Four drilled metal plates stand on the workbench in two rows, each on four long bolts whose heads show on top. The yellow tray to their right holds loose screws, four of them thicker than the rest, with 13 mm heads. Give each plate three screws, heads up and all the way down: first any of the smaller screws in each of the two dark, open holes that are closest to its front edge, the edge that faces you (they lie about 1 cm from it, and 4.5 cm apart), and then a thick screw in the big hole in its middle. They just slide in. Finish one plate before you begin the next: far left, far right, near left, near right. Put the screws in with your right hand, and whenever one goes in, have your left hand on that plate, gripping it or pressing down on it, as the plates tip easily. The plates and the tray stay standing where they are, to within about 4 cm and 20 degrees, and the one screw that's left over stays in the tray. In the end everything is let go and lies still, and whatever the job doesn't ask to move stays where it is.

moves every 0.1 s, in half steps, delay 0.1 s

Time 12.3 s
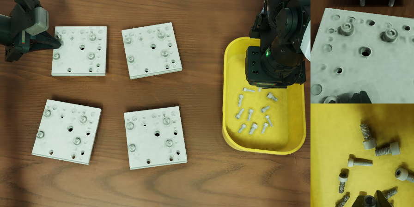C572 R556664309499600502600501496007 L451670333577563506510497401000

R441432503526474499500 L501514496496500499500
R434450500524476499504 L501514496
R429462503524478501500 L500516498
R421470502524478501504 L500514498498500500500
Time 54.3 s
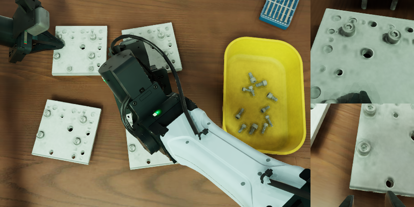C572 R499667313493580559598493521023 L452672334580559505510495401000

R573384546510560517500 L494530487493502509500
R571388545512558518500 L494530487491502509500
R571392545512558518500 L494530487493502509500
R569398543512558518500 L492530487493502509500
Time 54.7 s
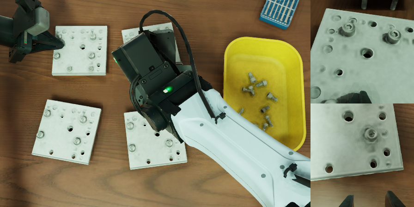C572 R511664312508586550600491500023 L452672334580559505510495401000

R569404543512558518500 L494530487493502509500
R569414541510556517500 L492530487493502509500
R572426539508556517500 L494530487493502509500
R570438537506554517500 L494530487493502509500
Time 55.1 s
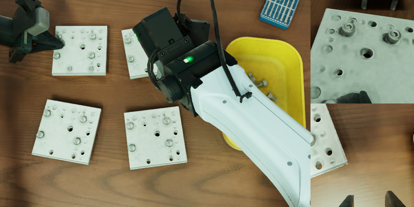C572 R524659312518591538596491474023 L452672334580559505510495401000

R568446535506554519500 L492530487491502509500
R566450535505552521500 L492530487493502509500
R566452535505552521500 L493530489493502509500
R566454535505552521500 L494530487493502509500
